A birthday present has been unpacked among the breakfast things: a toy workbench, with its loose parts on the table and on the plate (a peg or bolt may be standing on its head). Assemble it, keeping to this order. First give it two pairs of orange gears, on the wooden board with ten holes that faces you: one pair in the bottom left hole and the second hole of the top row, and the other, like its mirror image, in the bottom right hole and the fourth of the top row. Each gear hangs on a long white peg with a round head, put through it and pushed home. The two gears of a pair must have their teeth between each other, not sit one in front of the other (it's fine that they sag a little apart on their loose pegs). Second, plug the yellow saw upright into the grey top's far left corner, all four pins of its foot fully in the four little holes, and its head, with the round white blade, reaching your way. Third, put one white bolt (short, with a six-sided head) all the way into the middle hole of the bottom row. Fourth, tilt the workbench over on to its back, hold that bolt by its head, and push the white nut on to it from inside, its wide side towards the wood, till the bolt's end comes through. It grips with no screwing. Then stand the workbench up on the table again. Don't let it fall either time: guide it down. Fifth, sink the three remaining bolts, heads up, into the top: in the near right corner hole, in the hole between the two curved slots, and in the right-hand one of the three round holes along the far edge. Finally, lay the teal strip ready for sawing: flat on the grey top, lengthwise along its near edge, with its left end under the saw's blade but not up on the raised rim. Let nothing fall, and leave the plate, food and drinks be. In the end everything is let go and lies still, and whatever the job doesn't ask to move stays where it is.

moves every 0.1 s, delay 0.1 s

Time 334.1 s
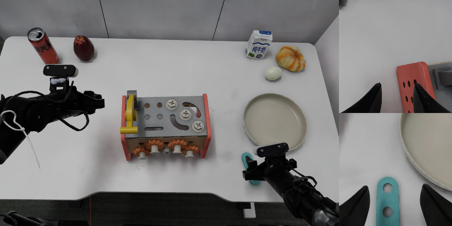C566 R565697301489577563597495524051 L451660329530578555595475484031

L479505480510504509500
L478507478510505510500
L480506481509504509500
L484504486508504508500
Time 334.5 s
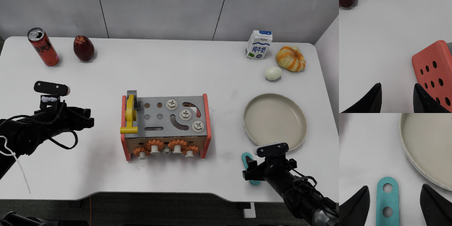C566 R565697301489577563597495524051 L445664322525577559596485478031

L488502489508503506500
L491501491507503505500
L493499493507503504500
L494498495506502504500
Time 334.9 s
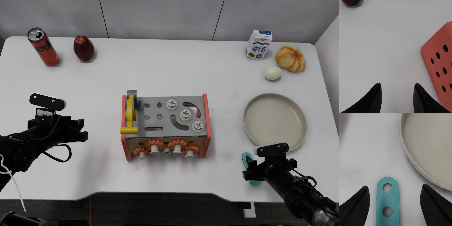C566 R565697301489577563597495524051 L441667318523576561596492474031

L494498496505502503500
L495498496505502503500
L496498496505501502500
L496497496505501501500
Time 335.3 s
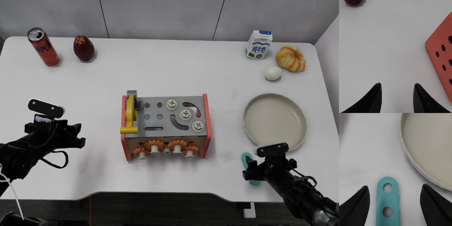C566 R565697301489577563597495524051 L439669316521575562596496472031

L497496498505501501500
L499494500504501500500
L500493502504500499500
L500493502504500499500
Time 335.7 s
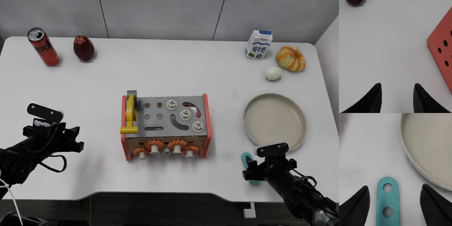C566 R565697301489577563597495524051 L438670315521575563596498471031

L501493502504500499500
L501493502503499499500
L501495502
L500497501
